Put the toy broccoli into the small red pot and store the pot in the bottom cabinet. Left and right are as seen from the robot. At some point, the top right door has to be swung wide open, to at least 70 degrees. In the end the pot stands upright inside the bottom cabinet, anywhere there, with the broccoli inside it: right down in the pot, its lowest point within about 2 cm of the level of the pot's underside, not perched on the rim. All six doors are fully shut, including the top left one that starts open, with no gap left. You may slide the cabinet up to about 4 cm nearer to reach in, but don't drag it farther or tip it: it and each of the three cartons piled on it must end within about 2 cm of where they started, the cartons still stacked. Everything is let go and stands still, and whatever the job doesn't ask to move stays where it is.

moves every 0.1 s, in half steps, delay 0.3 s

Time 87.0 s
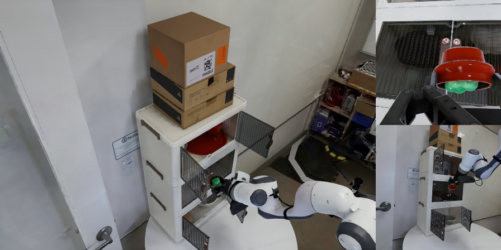C540 R540795485463561570416510447072e645711380

R494530491507504516490e506508522
R491524492507502516490e506508522
R489518492507500518490e506508520
R487516491505498517490e507506518
R486512489503498517490e505506515
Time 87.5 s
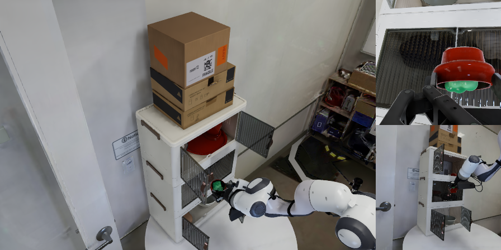C540 R542802485464554576413510452072e646713384

R486510487503496517490e506504513
R485510485501496515490e504504511
R487510483500496512490e503502507
R487514481498496508490e501502504
R490516480497496505490e500502502
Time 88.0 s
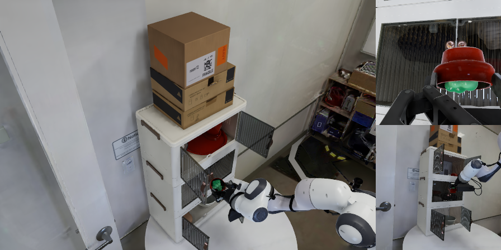C540 R541802488460545579412504453072e647714387

R492518478495496503490
R492518476496496501490
R494518476496496501490
R494516478
R499514484
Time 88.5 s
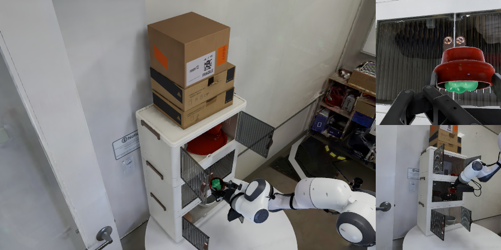C540 R540801488458543580412502452072e648714388

R503510486
R504504491
R504500493
R503498495
R503496495
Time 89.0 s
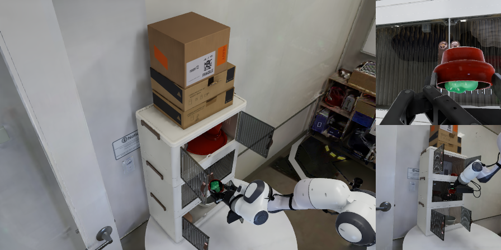C540 R539803486456543579413500451072e648715389

R505496497
R504494499
R504550499
R504604499502500500490
R504656501504500503490
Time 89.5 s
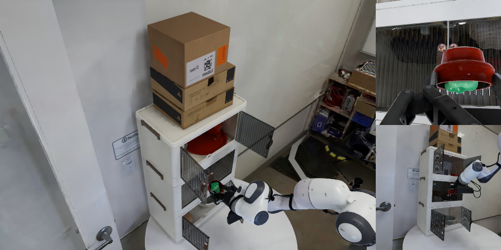C540 R539804485456544578413500451072e647715389

R499690506504500503490
R491704506504500503490
R484702507505500505490
R480696508505500505490
R478692510505498507490
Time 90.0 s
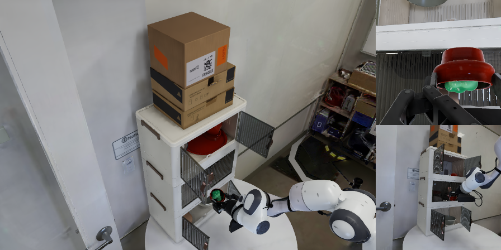C540 R542823484454543578414501449072e644720394

R475688513505498507490e467644593
R476688518507500507490e470658590
R465672534505502507490
R457654551505502507490
R434614579503504505490
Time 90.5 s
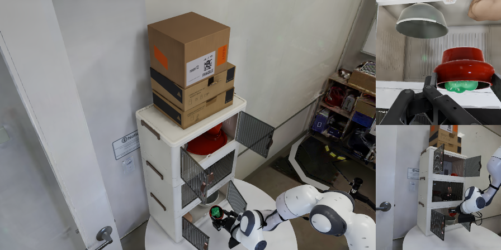C540 R542858482452541577416501446072e637738408

R415578601503504505490
R426548585
R444532558
R467526532
R482524517
